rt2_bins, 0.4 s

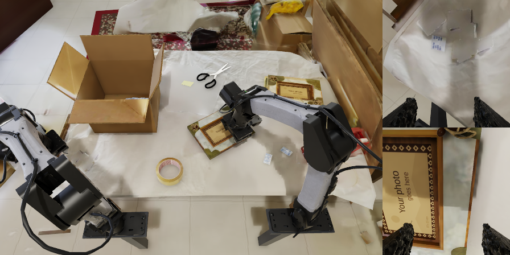R 308 -110 69, 10 7 -99, -86 -49 -13, 61. L 183 484 163, 16 6 -98, 71 -70 8, 48. Camera -162 49 844, 55 0 -84, -2 -100 -1

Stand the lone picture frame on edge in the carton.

0 129 128 128 128 128 128 93 136 136 70 130 147 113 124
